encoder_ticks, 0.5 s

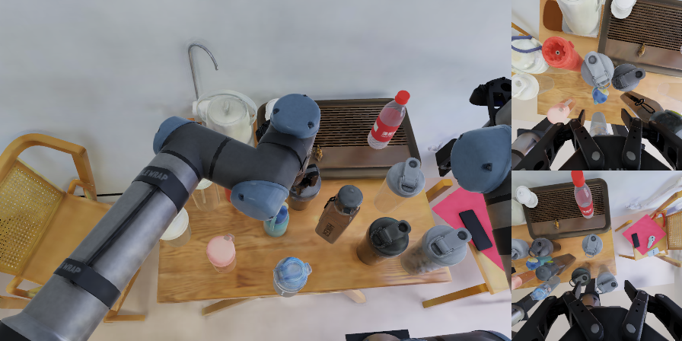R joints -88 -70 -100 -100 90 9, 344 -423 362, -1 1 -100, -14 -99 -1, 88. L joints -120 -93 -97 -79 90 -39, 375 -70 244, 0 1 -100, 14 -99 -1, 76. Camera 63 13 997, 45 -3 -89, -7 -100 0
1041,1251,911,905,3077,2155,88,684,985,940,1145,3075,1609,76

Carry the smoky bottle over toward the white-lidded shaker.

1042,1252,910,907,3076,2155,88,683,989,956,1126,3075,1609,76
